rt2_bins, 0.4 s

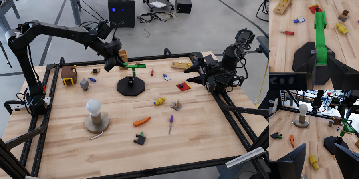R -54 -234 198, 8 96 -25, 98 -2 22, 42. L 120 38 168, -10 -72 -69, -99 15 -2, 16. Camera -659 95 726, 72 -11 -69, -15 -99 0

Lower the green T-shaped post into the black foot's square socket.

0 128 128 128 128 128 128 120 137 134 126 134 130 127 255
